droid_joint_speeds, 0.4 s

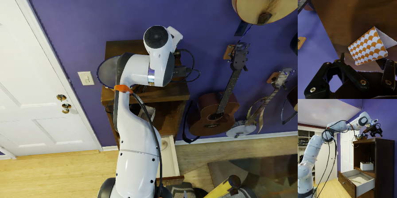R joints -5 21 -8 -54 0 114 -12, 762 -157 635, 63 -17 -76, 3 98 -20, 72. Camera 94 -65 1204, 61 -2 -79, -3 -100 0

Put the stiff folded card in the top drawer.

[0.00, 0.00, 0.00, 0.00, 0.00, 0.01, -0.01, 0.80]
